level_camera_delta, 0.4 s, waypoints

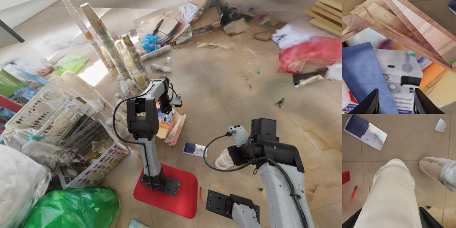R 184 579 124, -8 96 25, 96 1 28, 49. L -137 690 425, -3 100 0, 18 1 -98, 35. Camera 964, -14 86 49, 99 16 0

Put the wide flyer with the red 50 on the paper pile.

R500500500500500500481 L611569402499528500506
